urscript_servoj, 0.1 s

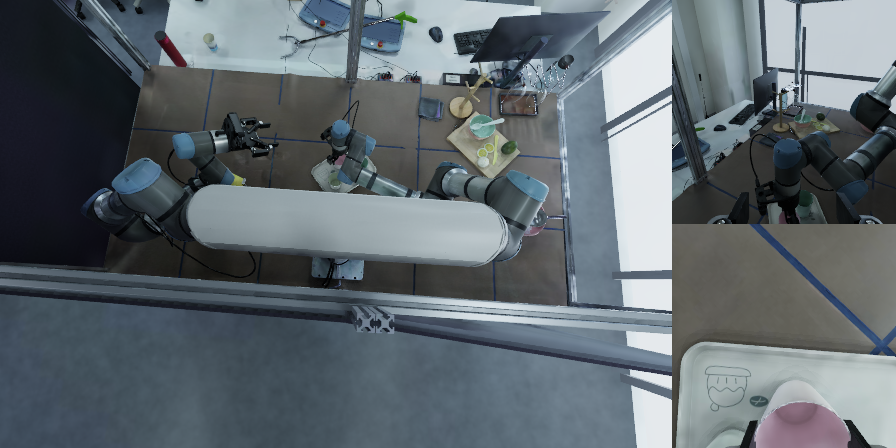R joints 30 -33 74 -91 111 24, 473 31 92, -2 1 -100, 69 -72 -1, 75. L joints -61 -87 -141 -152 -123 -30, 356 268 556, 41 -80 -44, -89 -45 0, 77. Camera -145 16 1581, 18 1 -98, 6 -100 1
servoj([0.5285, -0.5676, 1.2830, -1.5861, 1.9386, 0.4116]) # right
rq_move(37) # right
servoj([-1.0609, -1.5168, -2.4542, -2.6570, -2.1518, -0.5257]) # left
rq_move(31) # left

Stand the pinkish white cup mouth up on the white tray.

servoj([0.5218, -0.5690, 1.2860, -1.6113, 1.9265, 0.4054]) # right
rq_move(154) # right
rq_move(32) # left
